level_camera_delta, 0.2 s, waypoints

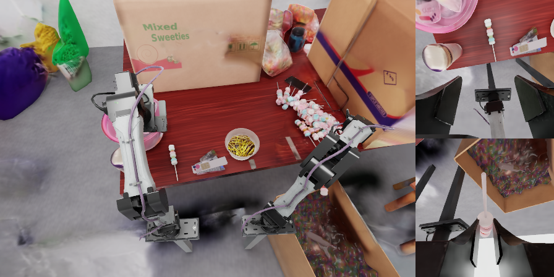R 464 848 370, -5 100 -8, 96 2 -28, 21. L -214 632 437, 1 88 48, 100 -2 3, 87. Camera 1618, -2 84 53, 100 3 0

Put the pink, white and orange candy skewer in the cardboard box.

R558545443492470498498 L500500500
